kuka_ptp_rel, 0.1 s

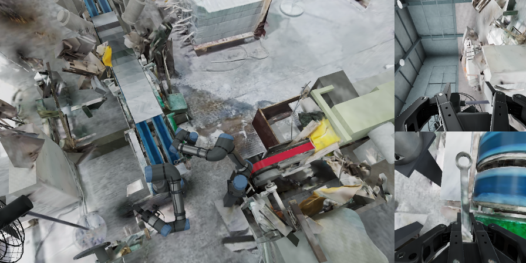R joints -25 -125 -77 -240 -106 122, 287 192 407, -19 23 -96, 84 55 -4, 16. L joints 100 -92 -113 25 -45 90, -239 555 831, 57 82 0, -1 1 -100, 60. Camera -584 147 2627, 45 -2 -89, -1 -100 2

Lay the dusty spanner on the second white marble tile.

R: PTP_REL {A1 3.02, A2 -0.84, A3 1.38, A4 0.30, A5 0.56, A6 2.88}
R: GRIP(0.4)
L: GRIP(60.2)
